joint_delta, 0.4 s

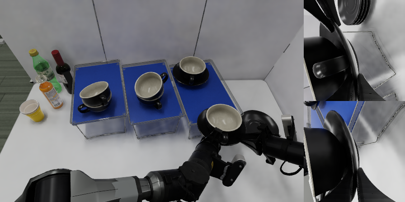R joints -29 74 -34 65 61 -28, 276 -269 192, 58 60 -56, -37 -42 -83, 4. L joints -74 115 -84 72 36 0, 264 -174 189, 69 -47 -56, -46 32 -83, 5. Camera 1 8 732, 61 0 -79, 0 -100 0

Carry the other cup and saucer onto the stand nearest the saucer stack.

R558598403536457534496 L570544408441448611495
